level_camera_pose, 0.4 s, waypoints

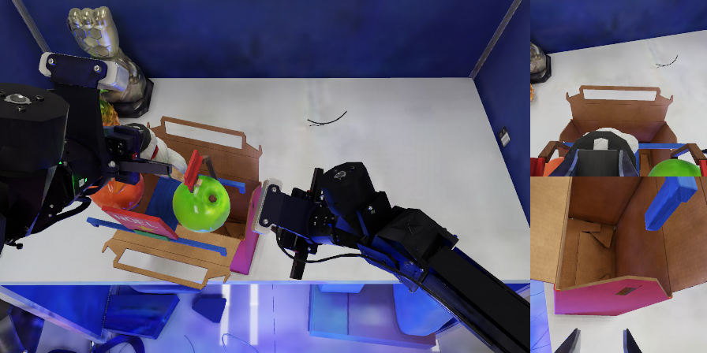R 19 599 285, -66 64 40, 24 -32 92, 25. L -162 378 289, 21 56 80, 97 -3 -24, 24. Camera 846, 0 85 52, 100 0 0
R505650321434564540524468592025 L459594322521556580597497476024

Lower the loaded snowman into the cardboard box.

R502650312439557554522446581026 L461601323519559578597500477000
